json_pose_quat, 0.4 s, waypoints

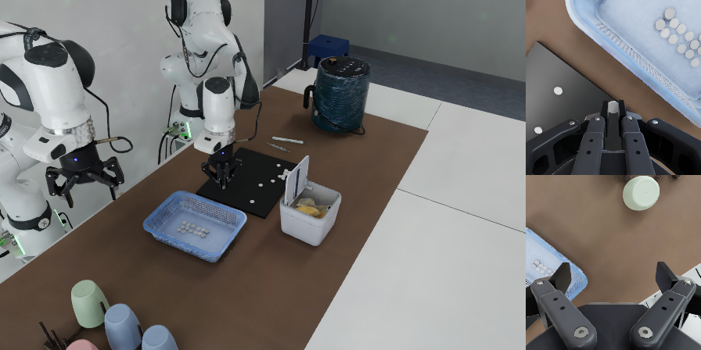R 430 -444 321, 0 0 -100, -66 -75 0, 88. L 482 -33 112, 1 -1 -100, -72 -70 0, 13. Camera 1109 -836 943, -40 68 -62, 85 52 1
{"right": {"position": [0.430, -0.444, 0.321], "rotation": [0.001, 0.936, -0.351, -0.002], "gripper": 0.088}, "left": {"position": [0.482, -0.033, 0.112], "rotation": [0.003, 0.921, -0.389, 0.006], "gripper": 0.013}}

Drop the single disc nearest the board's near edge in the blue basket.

{"left": {"position": [0.511, -0.134, 0.085], "rotation": [-0.001, 0.921, -0.389, -0.001], "gripper": 0.000}}
